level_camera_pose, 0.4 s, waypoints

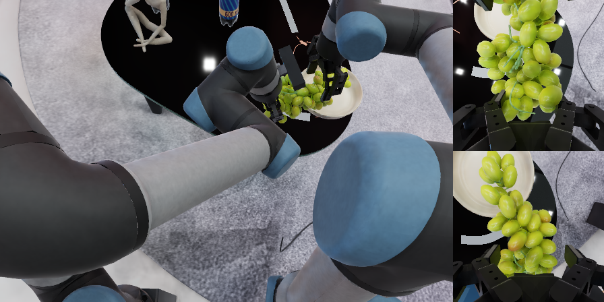R 240 690 508, -5 99 -13, 25 -11 -96, 85. L 131 723 475, 29 93 22, 30 13 -95, 55. Camera 882, 2 90 43, 100 -2 0
R560672377495599487525489404085 L533681369529593522530513405055

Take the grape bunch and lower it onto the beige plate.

R559678376495599488524489404085 L533681369529593522530513405015
